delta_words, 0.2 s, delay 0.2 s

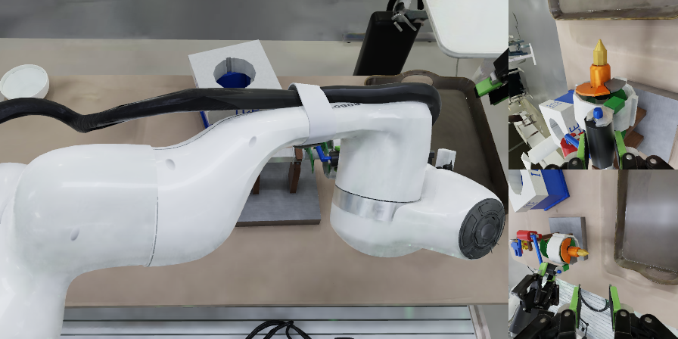R 409 552 481, -57 82 0, 82 57 0, 34. L 170 655 410, -23 69 69, 5 71 -70, 30. Camera 858, 1 86 51, 100 -2 0

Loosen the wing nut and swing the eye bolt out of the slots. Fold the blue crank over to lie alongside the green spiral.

R right 0 close 1 L right 3 down 11 tipleft 3 close 30
